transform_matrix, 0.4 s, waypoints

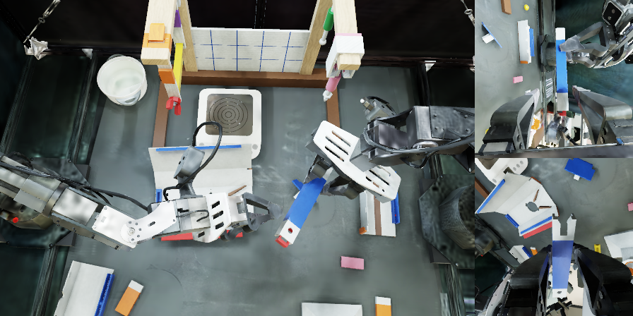R 4 -102 236, -1 37 -93, -47 -82 -32, 26. L -56 -21 248, 27 -88 -40, 3 -41 91, 48. Camera -183 23 836, 36 2 -93, 5 -100 0
right matrix: 0.883 -0.469 -0.009 0.004 -0.433 -0.823 0.367 -0.102 -0.179 -0.320 -0.930 0.236; gripper: 0.026
left matrix: 0.961 0.029 0.275 -0.056 0.262 -0.407 -0.875 -0.021 0.087 0.913 -0.399 0.248; gripper: 0.048

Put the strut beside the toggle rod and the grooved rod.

right matrix: 0.884 -0.468 -0.009 0.004 -0.433 -0.824 0.366 -0.102 -0.179 -0.319 -0.931 0.236; gripper: 0.012
left matrix: 0.960 0.019 0.278 -0.052 0.263 -0.398 -0.879 -0.033 0.093 0.917 -0.387 0.255
